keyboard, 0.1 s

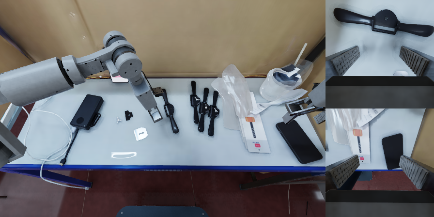R 400 425 209, 1 100 -3, 100 -1 -1, 81. L -39 524 305, 19 98 8, 40 0 -92, 81. Camera 545, -1 86 51, 100 2 0

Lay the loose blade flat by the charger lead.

L> a1 f1
